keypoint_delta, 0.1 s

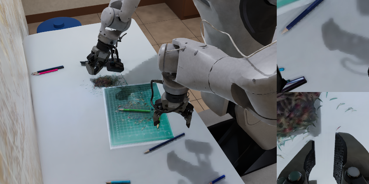R -192 778 989, -42 87 -27, -73 -50 -46, 19. L 108 707 640, 0 100 0, 98 0 -18, 90. Camera 814, 0 67 74, 100 0 0

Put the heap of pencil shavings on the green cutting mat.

R500500500503502502497498498 L502496493503501501494500501
